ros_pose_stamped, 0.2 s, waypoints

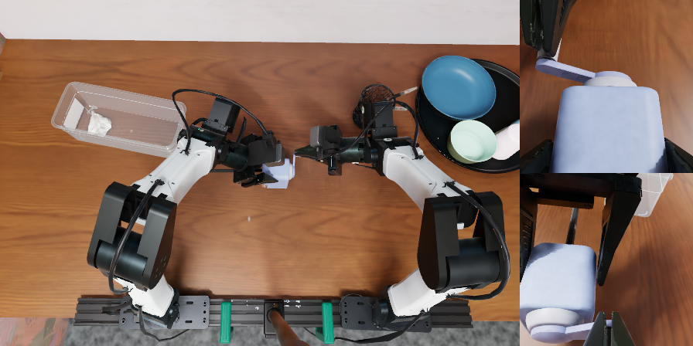R 348 -55 133, 11 91 -40, 99 -6 14, 2. L 318 9 106, -2 -76 -65, -100 2 1, 57. Camera 32 43 895, 33 0 -94, 1 -100 1
right_pose: {position: {x: 0.3478, y: -0.0552, z: 0.1327}, orientation: {x: -0.583, y: -0.601, z: -0.435, w: 0.331}}
right_gripper: {position: 0.0022}
left_pose: {position: {x: 0.3180, y: 0.0088, z: 0.1057}, orientation: {x: 0.638, y: -0.647, z: 0.288, w: 0.302}}
left_gripper: {position: 0.0568}

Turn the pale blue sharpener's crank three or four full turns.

right_pose: {position: {x: 0.3647, y: -0.0612, z: 0.1239}, orientation: {x: -0.593, y: -0.593, z: -0.432, w: 0.332}}
right_gripper: {position: 0.0023}
left_pose: {position: {x: 0.3183, y: 0.0086, z: 0.1062}, orientation: {x: 0.640, y: -0.646, z: 0.289, w: 0.300}}
left_gripper: {position: 0.0162}
